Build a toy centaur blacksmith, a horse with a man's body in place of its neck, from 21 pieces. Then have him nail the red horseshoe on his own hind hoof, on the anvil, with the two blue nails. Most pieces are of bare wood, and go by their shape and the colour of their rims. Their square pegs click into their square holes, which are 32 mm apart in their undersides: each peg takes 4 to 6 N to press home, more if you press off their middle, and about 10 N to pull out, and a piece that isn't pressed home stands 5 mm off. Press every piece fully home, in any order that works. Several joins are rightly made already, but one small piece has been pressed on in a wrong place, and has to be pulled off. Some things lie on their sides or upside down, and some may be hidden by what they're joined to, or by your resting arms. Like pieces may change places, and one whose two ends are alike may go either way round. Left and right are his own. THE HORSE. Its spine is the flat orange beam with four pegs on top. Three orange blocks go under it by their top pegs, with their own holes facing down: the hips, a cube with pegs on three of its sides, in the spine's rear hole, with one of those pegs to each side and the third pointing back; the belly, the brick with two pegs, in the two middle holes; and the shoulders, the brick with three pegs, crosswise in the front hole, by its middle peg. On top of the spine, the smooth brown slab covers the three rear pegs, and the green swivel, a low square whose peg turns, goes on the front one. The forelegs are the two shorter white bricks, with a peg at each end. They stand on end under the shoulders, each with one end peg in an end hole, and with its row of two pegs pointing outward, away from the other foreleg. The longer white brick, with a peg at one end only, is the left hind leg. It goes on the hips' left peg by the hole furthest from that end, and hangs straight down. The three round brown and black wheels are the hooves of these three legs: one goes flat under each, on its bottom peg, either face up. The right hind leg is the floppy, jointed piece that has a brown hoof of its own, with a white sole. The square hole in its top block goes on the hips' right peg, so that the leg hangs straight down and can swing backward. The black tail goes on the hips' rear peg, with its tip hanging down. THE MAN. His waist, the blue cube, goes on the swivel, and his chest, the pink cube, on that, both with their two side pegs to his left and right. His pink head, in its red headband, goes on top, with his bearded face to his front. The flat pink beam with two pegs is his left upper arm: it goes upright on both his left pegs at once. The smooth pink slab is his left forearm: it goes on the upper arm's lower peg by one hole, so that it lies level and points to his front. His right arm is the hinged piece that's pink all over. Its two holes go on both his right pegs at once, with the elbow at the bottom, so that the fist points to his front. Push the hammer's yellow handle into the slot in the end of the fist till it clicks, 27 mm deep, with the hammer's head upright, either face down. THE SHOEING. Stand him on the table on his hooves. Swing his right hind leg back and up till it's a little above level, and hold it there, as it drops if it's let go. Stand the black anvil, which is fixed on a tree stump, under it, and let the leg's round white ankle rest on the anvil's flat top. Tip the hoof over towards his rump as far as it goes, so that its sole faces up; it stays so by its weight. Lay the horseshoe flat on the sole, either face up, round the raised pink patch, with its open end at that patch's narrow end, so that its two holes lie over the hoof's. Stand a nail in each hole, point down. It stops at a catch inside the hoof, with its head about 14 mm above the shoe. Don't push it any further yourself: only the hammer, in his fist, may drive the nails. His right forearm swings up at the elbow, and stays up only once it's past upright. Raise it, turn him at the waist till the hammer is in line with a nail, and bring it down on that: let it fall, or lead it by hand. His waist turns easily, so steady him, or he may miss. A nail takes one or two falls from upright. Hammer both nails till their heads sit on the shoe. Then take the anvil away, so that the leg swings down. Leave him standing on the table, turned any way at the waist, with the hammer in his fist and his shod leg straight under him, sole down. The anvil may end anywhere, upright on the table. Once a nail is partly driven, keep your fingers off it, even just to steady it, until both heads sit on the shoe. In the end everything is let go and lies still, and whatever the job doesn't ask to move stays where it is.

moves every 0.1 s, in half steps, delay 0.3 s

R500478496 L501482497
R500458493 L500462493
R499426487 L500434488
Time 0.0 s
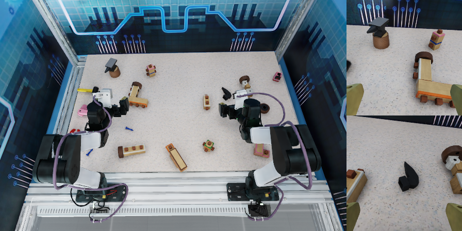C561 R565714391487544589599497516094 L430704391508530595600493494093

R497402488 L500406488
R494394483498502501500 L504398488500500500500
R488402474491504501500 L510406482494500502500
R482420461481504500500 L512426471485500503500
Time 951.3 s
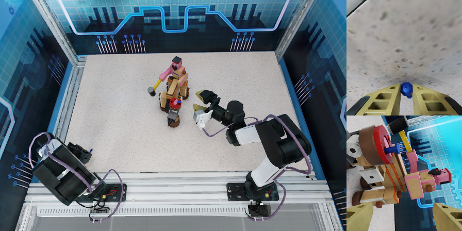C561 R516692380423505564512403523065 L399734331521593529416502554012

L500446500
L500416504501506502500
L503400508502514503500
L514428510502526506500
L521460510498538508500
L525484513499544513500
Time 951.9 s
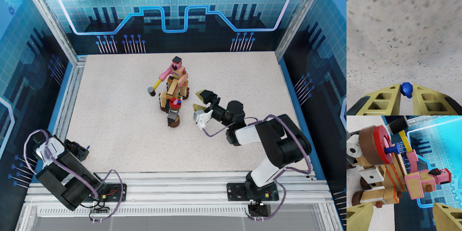C561 R516692380423505564512403523065 L397726334518593532416497554012

L515488519502546518500
L508486528507548522500
L503484534511548524500
L500482540515548526500
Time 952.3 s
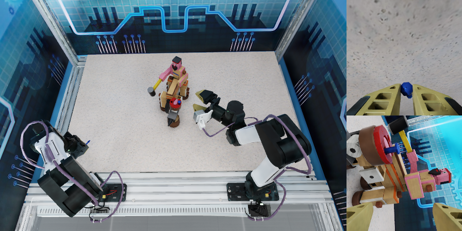C561 R516692380423505564512403523065 L400720337518593531427492568012

L497480547516548528500
L496478553518550529500
L496476557521550529500
L498476556521548529500
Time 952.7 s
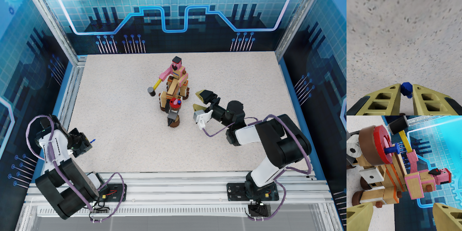C561 R516692380423505564512403523065 L404719339518594528445486582012

L501478557521548529500
L504474559521548529500
L506472561522548531500
L507472562524548530500
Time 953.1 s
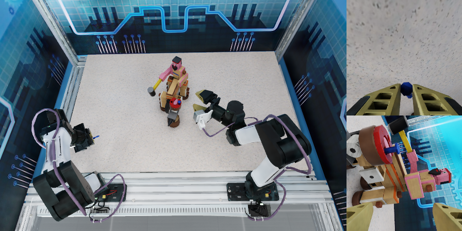C561 R516692380423505564512403523065 L407718345515594531469475592012

L508472561524548530500
L511470562526548529500
L513468565527548530500
L516466566528548529500
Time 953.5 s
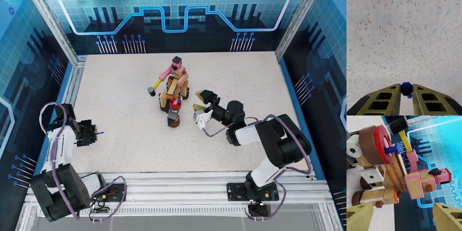C561 R516692380423505564512403523065 L411716350513593534494467594012

L519464566528548529500
L523462566530548528500
L526460566530548528500
L528458565532548527500
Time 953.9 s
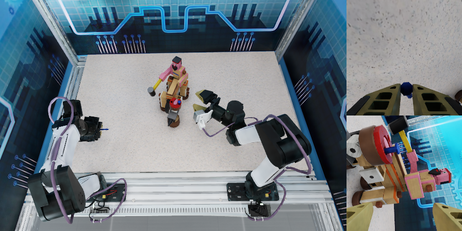C561 R516692380423505564512403523065 L416714355512592538520460589012

L530456566533546529500
L534454564534546528500
L538454563534546528500
L540450562536546527500
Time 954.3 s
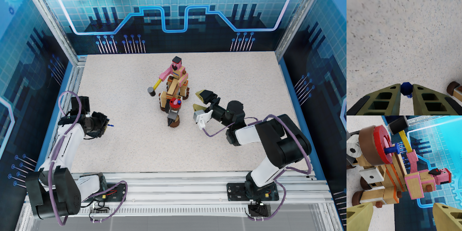C561 R516692380423505564512403523065 L423711360512589543545456578012

L543448563538546526500
L547446562538546526500
L549444561539544525500
L552442559539544525500
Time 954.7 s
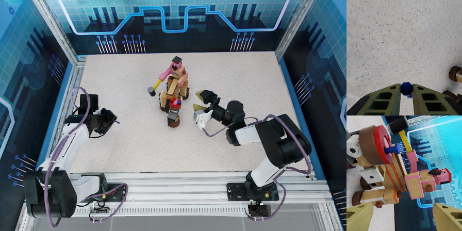C561 R516692380423505564512403523065 L431709364514586549566455560012

L556442557541544523500
L559440555543544522500
L561438551543544522500
L563434550545542521500
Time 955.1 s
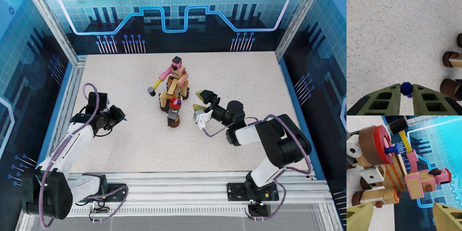C561 R516692380423505564512403523065 L440705367518582554582457538012

L566432548546542520500
L570430546548542519500
L572428542547542517500
L574424538549542516500
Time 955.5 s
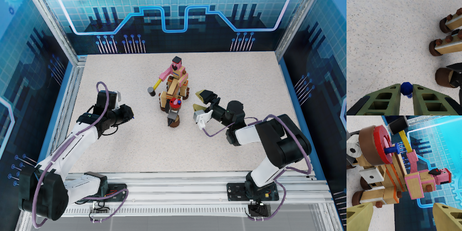C561 R516692380423505564512403523065 L450701368524577559592462513012

L578422536550540515500
L579422530550540515500
L579420528551540513500
L581416522552538511500
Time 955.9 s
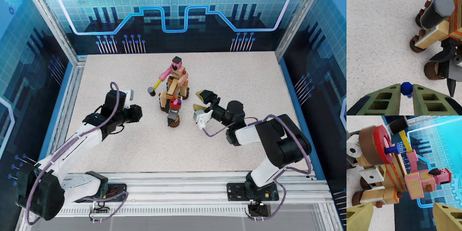C561 R516692380423505564512403523065 L461697368531571563595470487012

L583416518552538511500
L587414513553538509500
L587410513555538508500
L583420537549530502500
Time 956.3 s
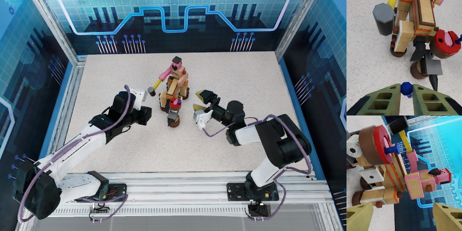C561 R516692380423505564512403523065 L473692366540565565591481462012

L575430559542520499500
L565440572536512496500
L554442563532510494500
L546442556528508492500
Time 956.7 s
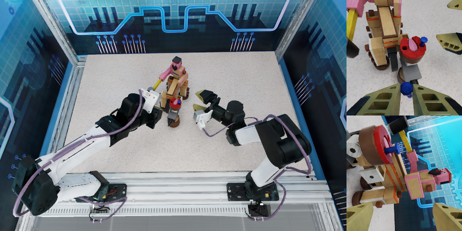C561 R516692380423505564512403523065 L485687364549558565582494444012

L539442553525506491500
L536446553522504490500
L533450548521504489500
L531452544520504490500
